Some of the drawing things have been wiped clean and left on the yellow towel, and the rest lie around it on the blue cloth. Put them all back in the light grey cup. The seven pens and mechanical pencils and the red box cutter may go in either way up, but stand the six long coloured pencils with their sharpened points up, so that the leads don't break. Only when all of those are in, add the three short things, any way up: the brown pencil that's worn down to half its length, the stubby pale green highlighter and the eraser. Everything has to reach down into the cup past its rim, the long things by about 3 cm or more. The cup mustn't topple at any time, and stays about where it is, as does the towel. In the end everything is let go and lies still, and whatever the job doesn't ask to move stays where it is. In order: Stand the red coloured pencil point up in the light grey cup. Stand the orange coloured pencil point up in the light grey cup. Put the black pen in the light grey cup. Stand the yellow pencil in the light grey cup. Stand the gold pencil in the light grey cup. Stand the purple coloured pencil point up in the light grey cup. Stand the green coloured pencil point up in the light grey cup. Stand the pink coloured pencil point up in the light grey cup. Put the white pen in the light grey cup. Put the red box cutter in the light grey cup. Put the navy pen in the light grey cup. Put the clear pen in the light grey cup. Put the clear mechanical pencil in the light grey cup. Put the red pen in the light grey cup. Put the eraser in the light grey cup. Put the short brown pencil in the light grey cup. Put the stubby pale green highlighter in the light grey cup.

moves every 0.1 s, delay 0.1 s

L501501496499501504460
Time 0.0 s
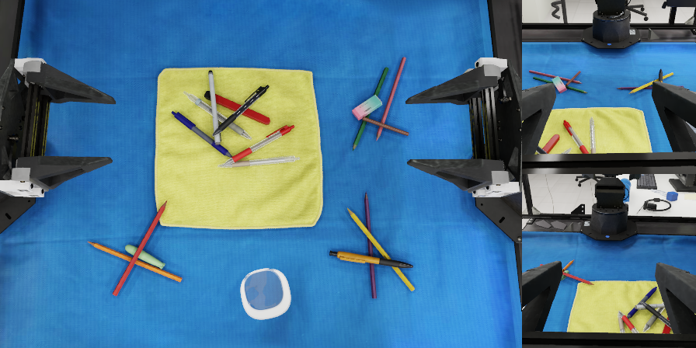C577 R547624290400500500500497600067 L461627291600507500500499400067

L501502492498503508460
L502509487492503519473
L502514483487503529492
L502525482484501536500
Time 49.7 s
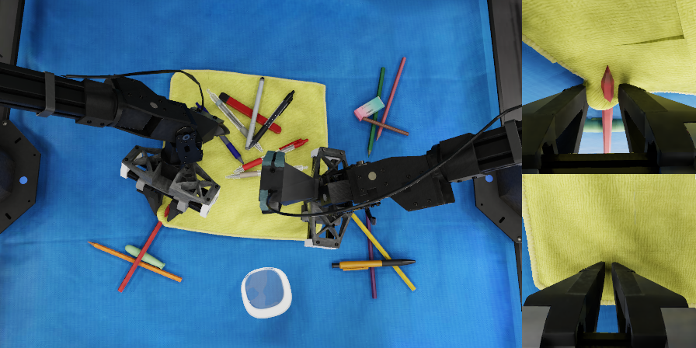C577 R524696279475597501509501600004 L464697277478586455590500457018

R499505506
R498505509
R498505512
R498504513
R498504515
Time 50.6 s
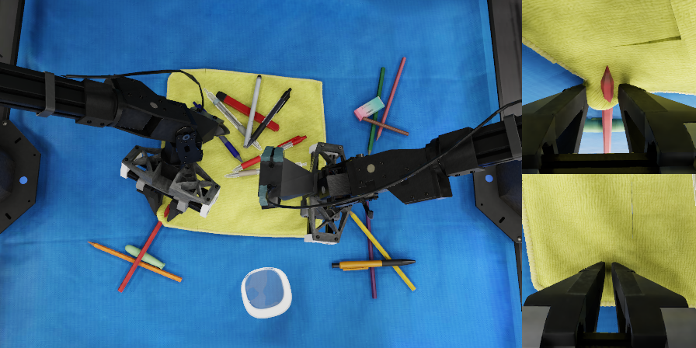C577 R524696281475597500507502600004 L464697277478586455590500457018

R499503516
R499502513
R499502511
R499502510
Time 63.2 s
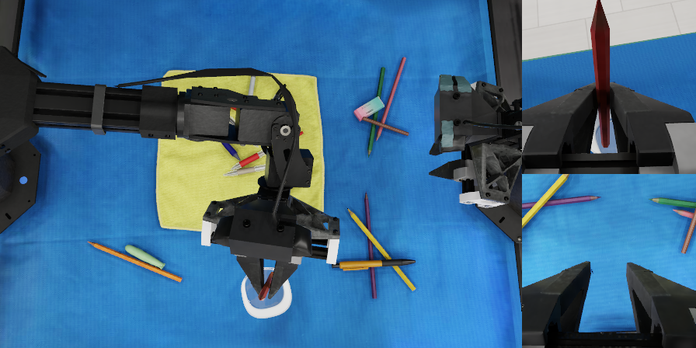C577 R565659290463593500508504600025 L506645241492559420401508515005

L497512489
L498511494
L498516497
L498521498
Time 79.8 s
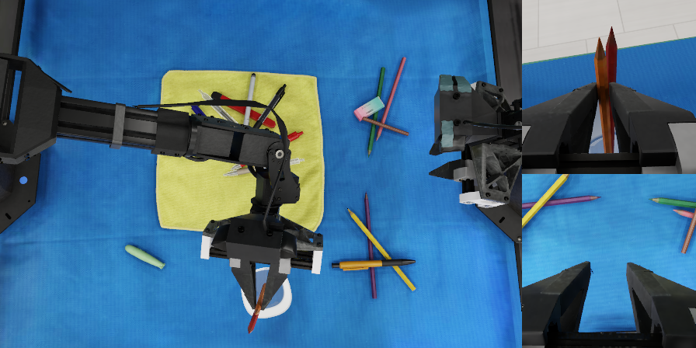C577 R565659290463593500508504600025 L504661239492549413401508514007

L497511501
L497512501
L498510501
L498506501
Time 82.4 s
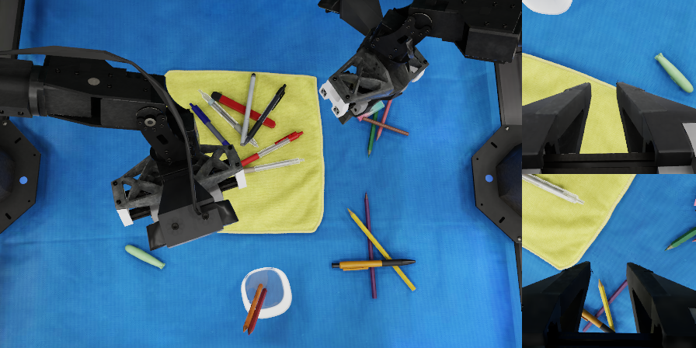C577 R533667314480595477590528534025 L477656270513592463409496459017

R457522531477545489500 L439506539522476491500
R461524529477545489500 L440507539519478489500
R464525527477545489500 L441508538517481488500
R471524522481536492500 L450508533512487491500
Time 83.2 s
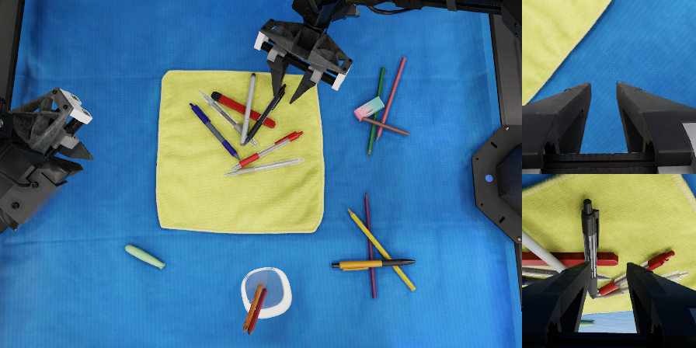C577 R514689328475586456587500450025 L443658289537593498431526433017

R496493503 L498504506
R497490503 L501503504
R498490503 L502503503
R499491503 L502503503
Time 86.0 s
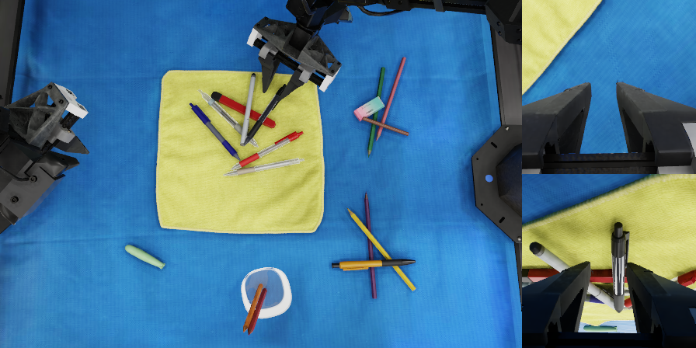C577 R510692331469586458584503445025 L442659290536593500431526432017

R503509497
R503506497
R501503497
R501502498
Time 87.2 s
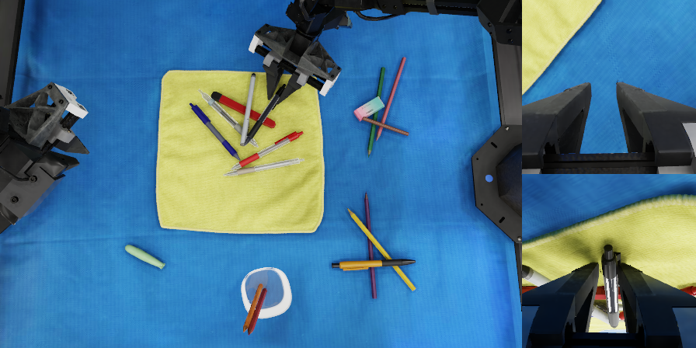C577 R511696330471586457584501446013 L442659290536593500431526432017

hold
R500500499500499500487
R500500499500500500487
R500500499500500500492
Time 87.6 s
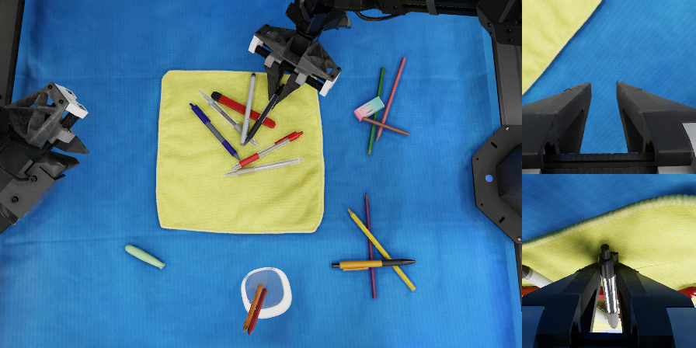C577 R511696330471585457584502446008 L442659290536593500431526432017

R500500500500500500493
R500500500500499499493
hold
hold
hold
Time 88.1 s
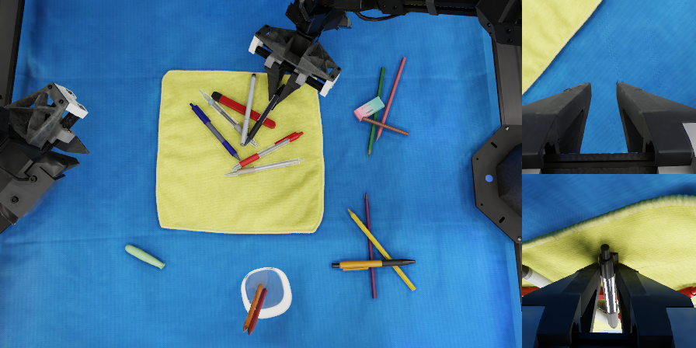C577 R511696330471586457584501446008 L442659290536593500431526432017

hold
R499494500
R499488500
R500471495501499502493
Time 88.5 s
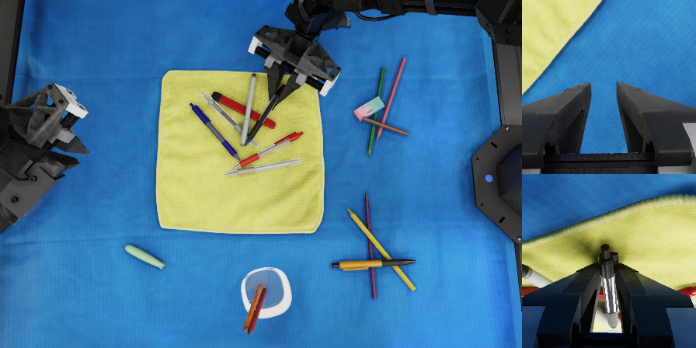C577 R511696329472586456585500447008 L442659290536593500431526432017

R500455490502496504493
R501443481506482515493
R503442473509468523493
R504447467512459529493
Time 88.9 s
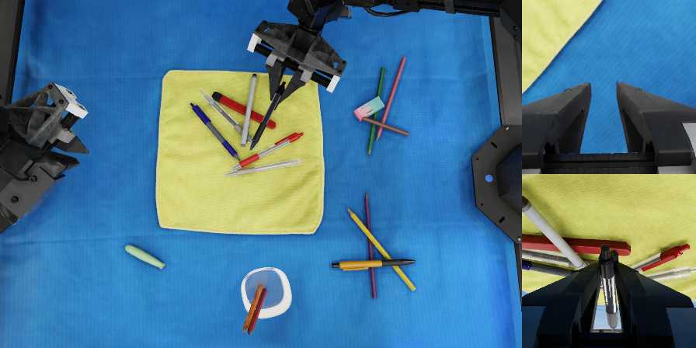C577 R512681324470584455593515466008 L442659290536593500431526432017

R504451464513456531493
R505455460513456533493
R506457458513457533493
R506460455513458533493
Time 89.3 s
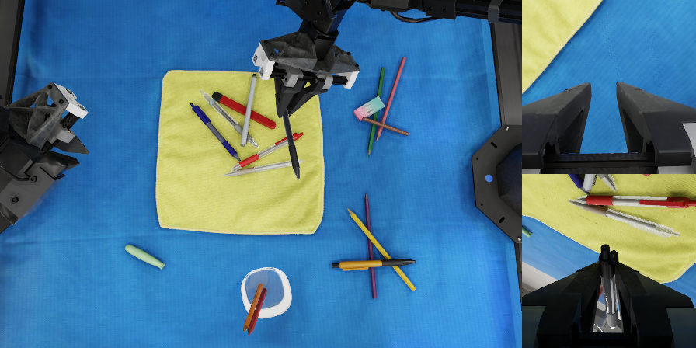C577 R513667310465579450582551524008 L442659290536593500431526432017

R506461454514459534493
R506463452514459535493
R505465453514460536493
R505469452514460537493
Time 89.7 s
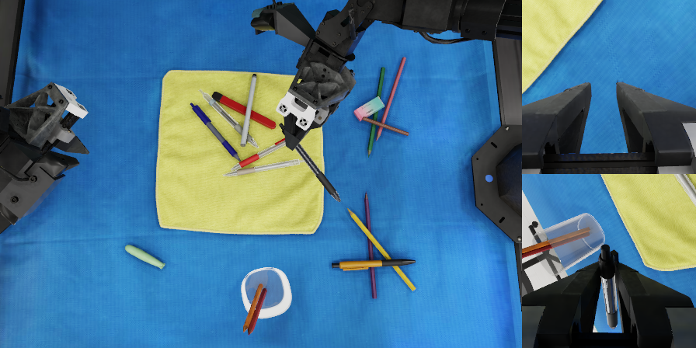C577 R515656293462573444530568567008 L442659290536593500431526432017

R505471452514461538493
R505473453514461539493
R504474454514462540493
R503478458514463541493
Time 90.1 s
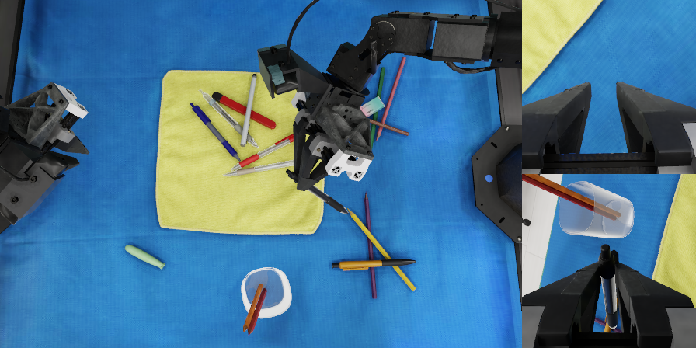C577 R518647276460566436461551577008 L442659290536593500431526432017

R503480460513464541493
R503484465510471534493
R502486468507478528493
R500490476503489516493
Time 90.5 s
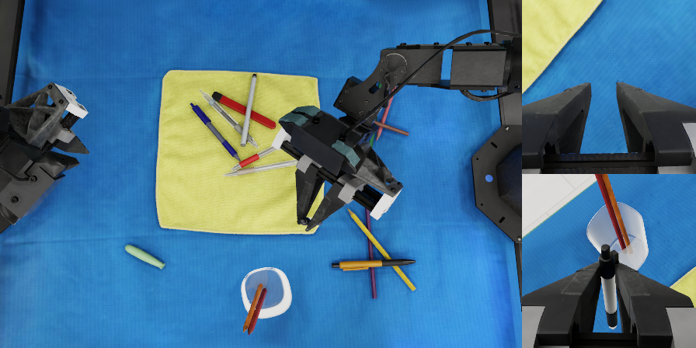C577 R519643264460558429418512556008 L442659290536593500431526432017

R499494482501496507493
R499496491
R499496497
R499496500
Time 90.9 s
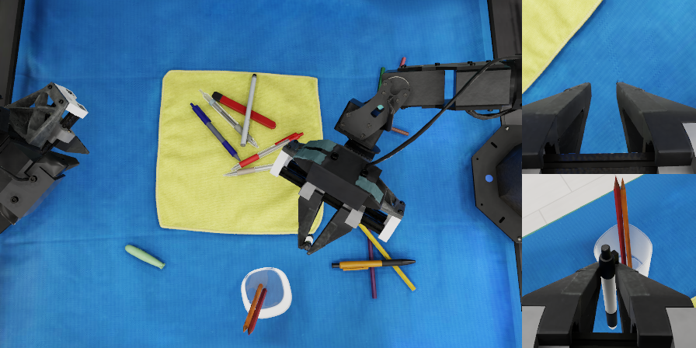C577 R519642259460557428415507552008 L442659290536593500431526432017

R499496501
R499496501
R500497501
R500496501
R500498502
hold
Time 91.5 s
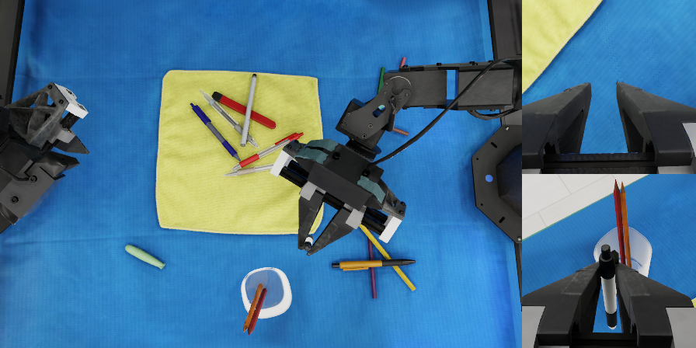C577 R519641259459556428415506553008 L442659290536593500431526432017

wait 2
R496499496
R492498491
R485496479
R478496467
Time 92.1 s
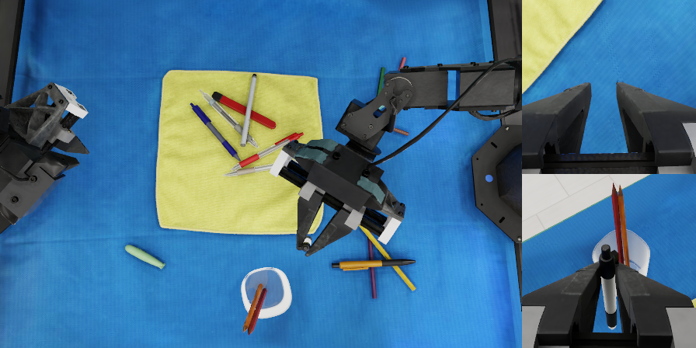C577 R517641257458556428416506554008 L442659290536593500431526432017

R476499463
R476502465
R480505473
R483508478500501500493
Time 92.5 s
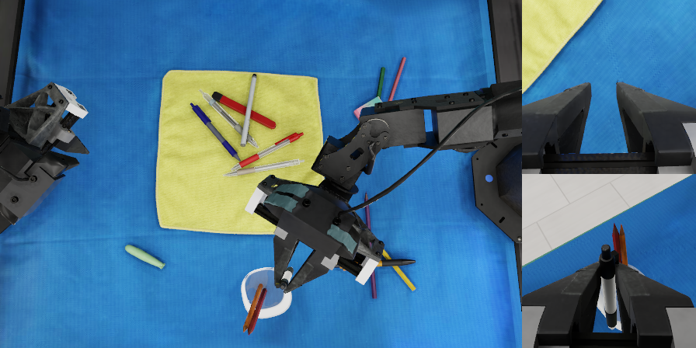C577 R510641246459556428415506553008 L442659290536593500431526432017

R488508486
R492507491
R495510495
R496515496
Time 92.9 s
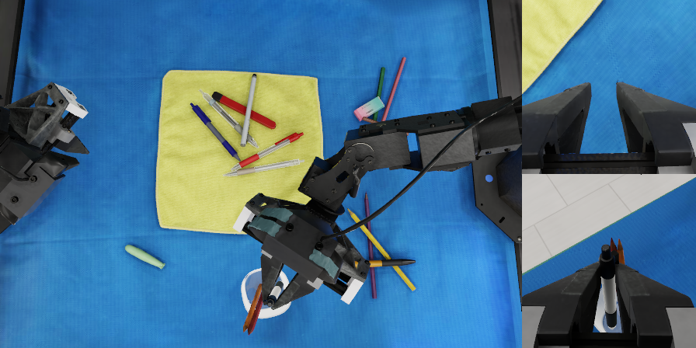C577 R507643243458556429416506554008 L442659290536593500431526432017

R497528495
R498538493
R499543493
R499544494
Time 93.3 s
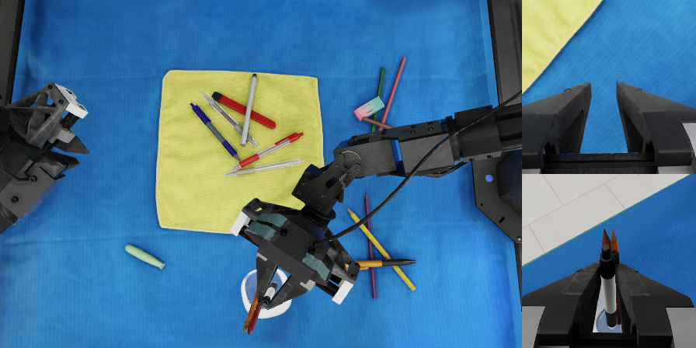C577 R506653242457556429416505554008 L442659290536593500431526432017

R500541495
R501535496
R502526496
R502519496
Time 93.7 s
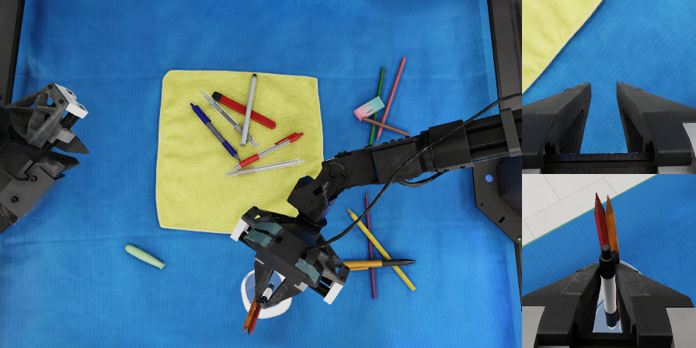C577 R506664242457556429417505555008 L442659290536593500431526432017

R502512496
R502508496
R502505496
R502505496
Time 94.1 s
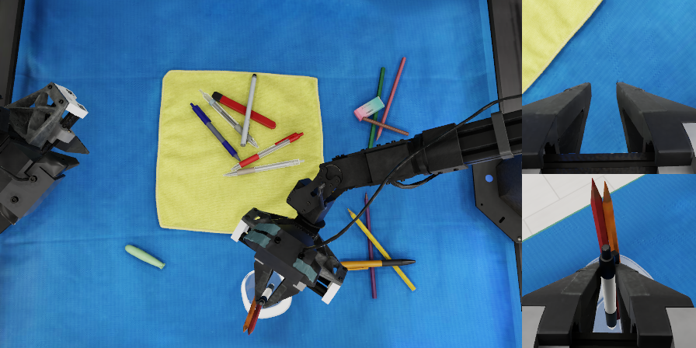C577 R506666242457556429417506555008 L442659290536593500431526432017

R502504497
R501502498
hold
hold
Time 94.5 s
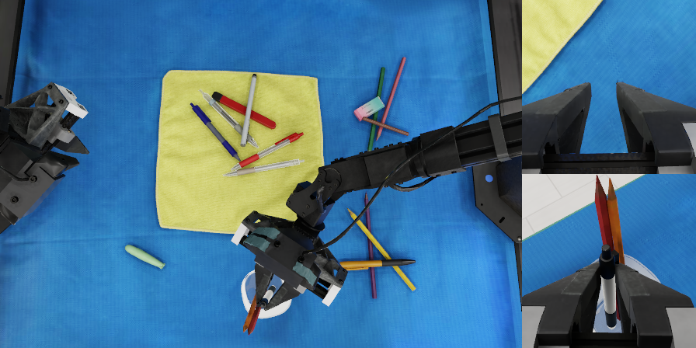C577 R506667241458556429416506554008 L442659290536593500431526432017

hold
hold
R500500500500500500514
R500500500500500500511
R500500500500500500508
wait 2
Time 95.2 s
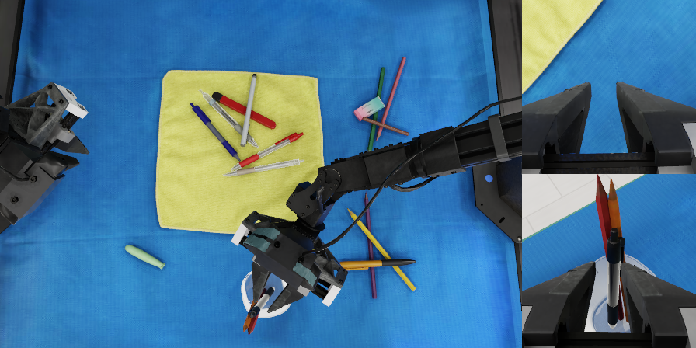C577 R506667241458556429416506554018 L442659290536593500431526432017

hold
R504495506
R508490511
R521487521502502486500
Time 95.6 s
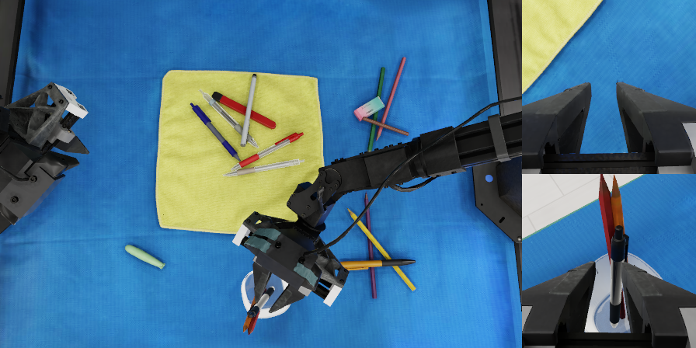C577 R508668241460557428415507553018 L442659290536593500431526432017

R530484529505505472500
R537495529512510464513
R537505524519513462513
R536516518525519467508
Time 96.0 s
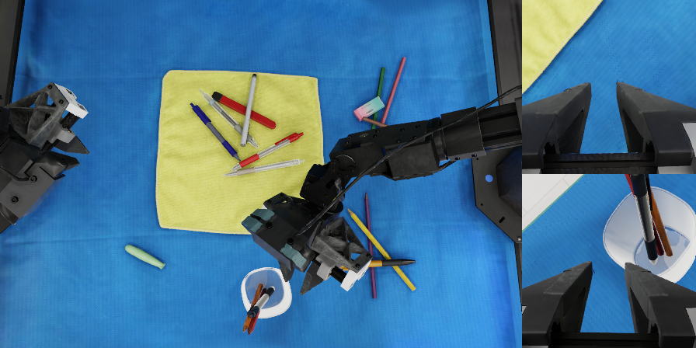C577 R520668250482577439434536565029 L442659290536593500431526432017

R537523512528521472500
R532525508529522482500
R529527507528523488500
R521524506524521496500
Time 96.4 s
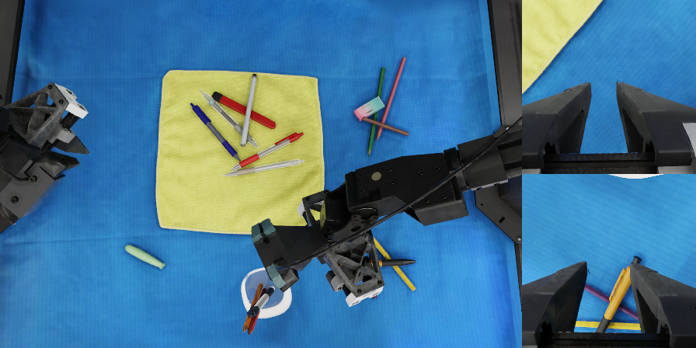C577 R533678252496596472468526591030 L442659290536593500431526432017

R515521506521519500500
R509517506517515503500
R507516505513512504500
R504512504508507504500
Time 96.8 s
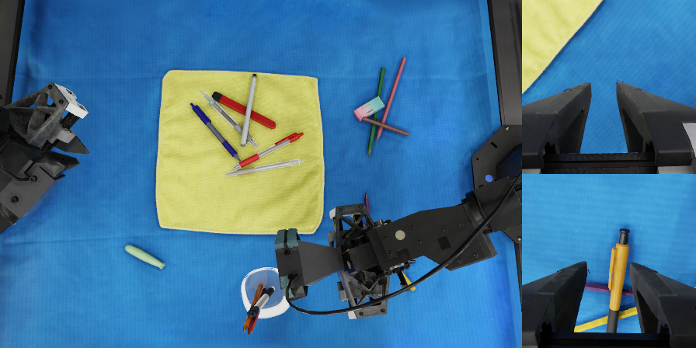C577 R538685253493600494489505599030 L442659290536593500431526432017

R503510503504503503500
R500507503502501502500
R499504503
R499503502
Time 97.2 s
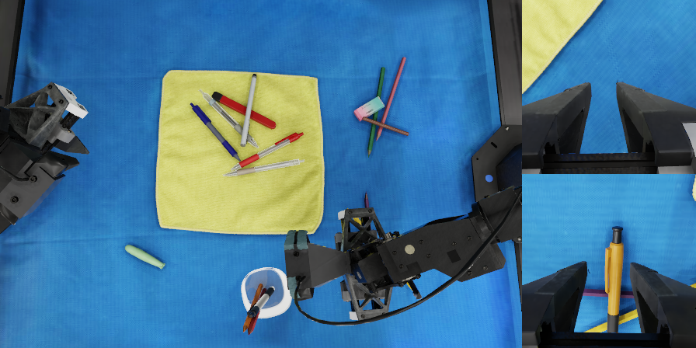C577 R539687254491600497492502600030 L442659290536593500431526432017

R499502501
R499502501
R499501501
hold
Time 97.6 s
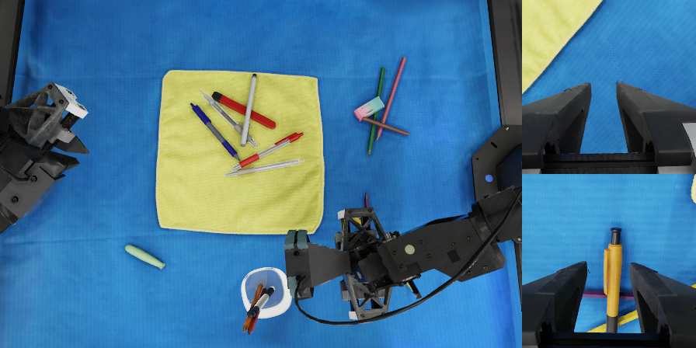C577 R539687254491600498492502600030 L442659290536593500431526432017

hold
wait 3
R500502501
R500503502
R501508503500501500500
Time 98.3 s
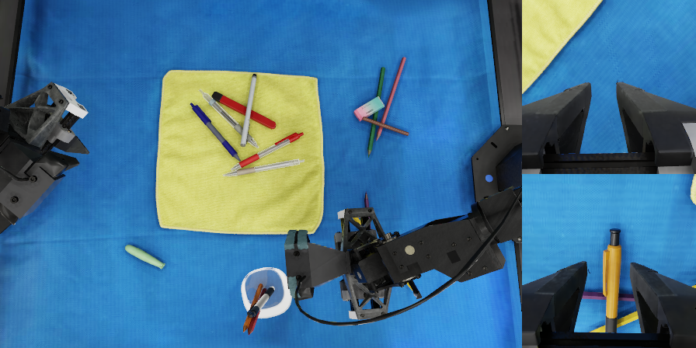C577 R539688254490600498492501600030 L442659290536593500431526432017

R501511503500502500500
R501516504
R501518503
R501518503
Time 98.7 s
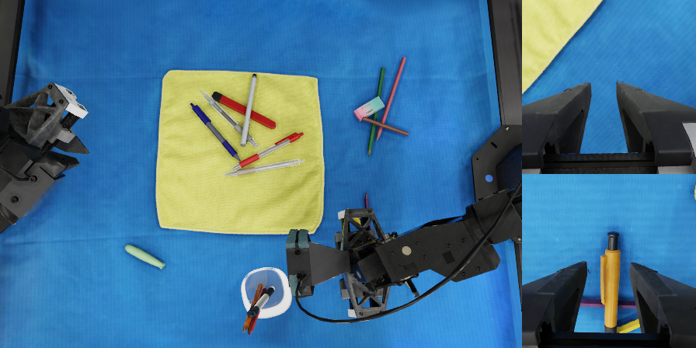C577 R540693254491600498493501600030 L442659290536593500431526432017

R500515502
R500510502
R500507502
R499503502
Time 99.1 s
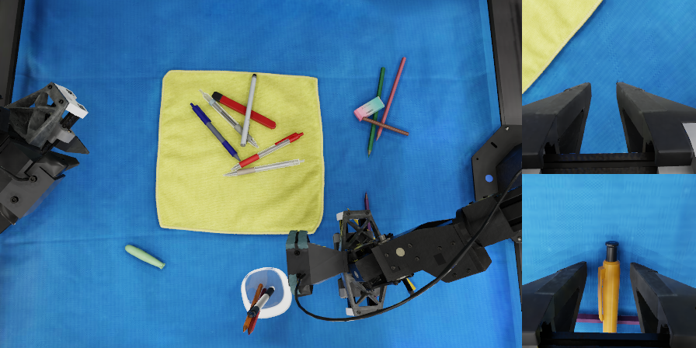C577 R540697254490600498493501600030 L442659290536593500431526432017

R500501502
R500501502
R500501502
R500501502
R500501502
R500501502
R500501502
R500501502
R500500502
R500500502501501500500
R500500502501501500469
R500500502500501500469
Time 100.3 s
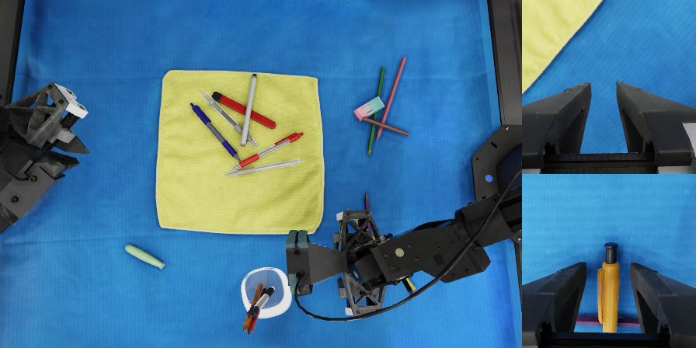C577 R540697255490600499494501600017 L442659290536593500431526432017

R500500501500501500482
R500500501500500500492
R500500501500500500492
R500500501500500500492
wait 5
R500494500499500501492
R499487500499500503492
R495471499497500509492
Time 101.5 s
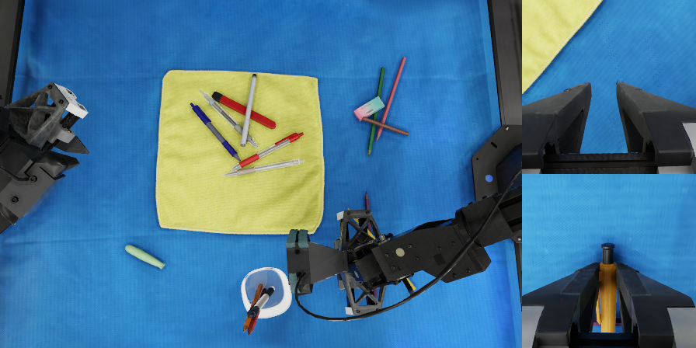C577 R540696255490600499494501600009 L442659290536593500431526432017

R489456497495499514492
R482444495493496526492
R478439494493492535492
R474439493492489540492
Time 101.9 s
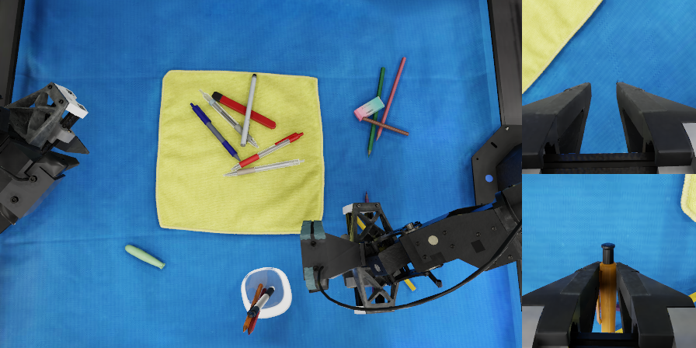C577 R536681255466594491490505599009 L442659290536593500431526432017

R473440490492486542492
R471441490491486541492
R469440490490485541492
R468443493490486537492
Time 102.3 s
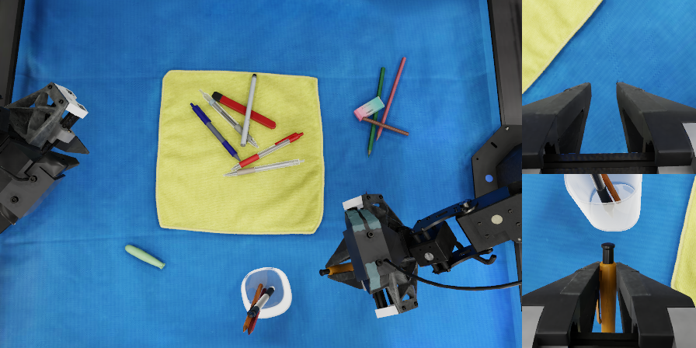C577 R527662251429566473470507595009 L442659290536593500431526432017

R477459495493489525492
R477459493493487525492
R473455490492479529492
R468451490488475532492
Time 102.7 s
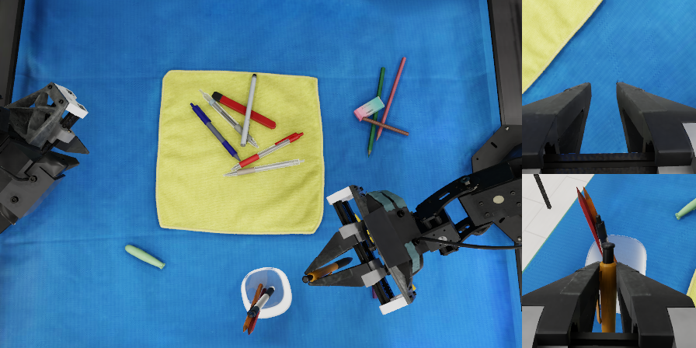C577 R519648249418536455453504588009 L442659290536593500431526432017

R469459490486469527492
R473466489486465524492
R479483489489468516492
R483495491491474510492
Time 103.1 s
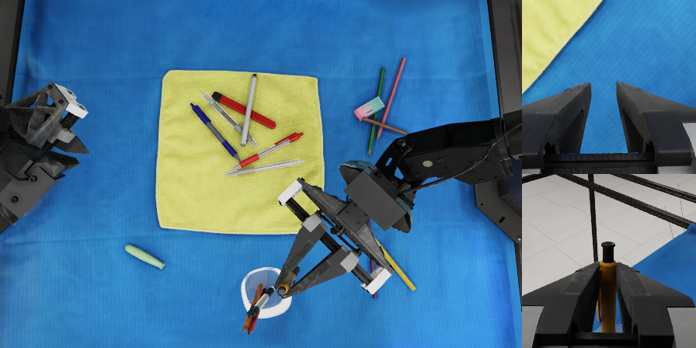C577 R509638246436505424424500564009 L442659290536593500431526432017

R488504492495484504492
R492505494497492501492
R495501497
R495497499
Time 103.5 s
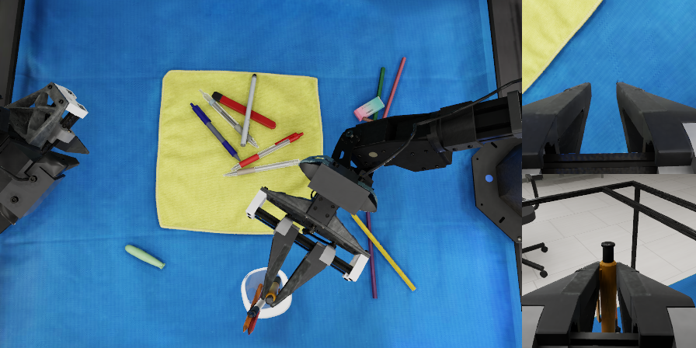C577 R507642244447501415415501553009 L442659290536593500431526432017

R496494500
R496493500
R496493500
R496492500
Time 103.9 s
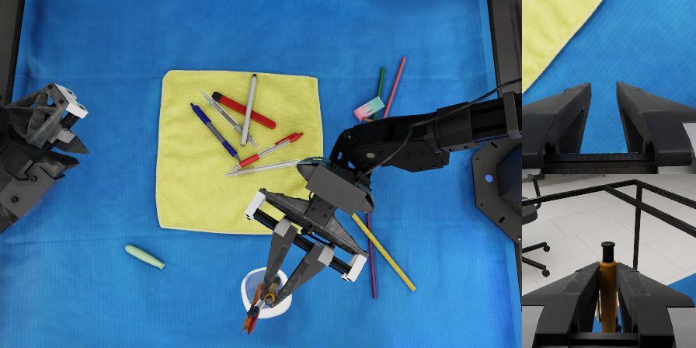C577 R507641243448501415415501553009 L442659290536593500431526432017

R497495500
R498496500
R499498500
hold
